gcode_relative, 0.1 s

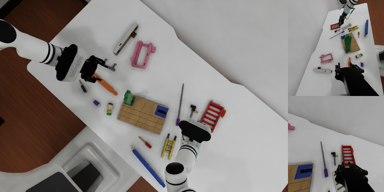R 462 -196 57, 60 -4 -80, 27 -93 25, 23. L 340 220 164, 33 -37 -87, -94 -22 -26, 49. Camera 319 -14 843, 9 9 -99, 68 -73 0

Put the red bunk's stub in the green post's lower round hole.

T1 G91 G1 X1.5 Y0.4 Z-1.9 A0.0 B0.0 C0.0 S23.2
T2 G91 G1 X0.0 Y0.0 Z0.0 A0.0 B0.0 C0.0 S49.6
